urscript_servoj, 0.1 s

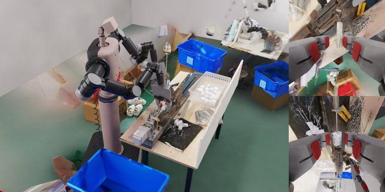R joints -37 113 -151 62 36 -89 3, 451 -27 143, 12 25 -96, -90 44 1, 54. L joints -129 -105 149 -104 -24 120 -17, 412 136 167, 21 -15 -97, -86 -50 -11, 51. Camera 457 -1623 1346, -8 82 -56, 99 10 0
servoj([-0.6437, 1.9755, -2.6415, 1.0848, 0.6351, -1.5605, 0.0530]) # right
rq_move(125) # right
servoj([-2.2563, -1.8283, 2.6004, -1.8100, -0.4165, 2.1012, -0.2885]) # left
rq_move(132) # left

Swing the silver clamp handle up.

servoj([-0.6556, 1.9899, -2.6302, 1.0680, 0.6121, -1.5580, 0.0395]) # right
rq_move(124) # right
servoj([-2.2736, -1.8194, 2.6004, -1.8046, -0.4261, 2.0925, -0.2465]) # left
rq_move(123) # left
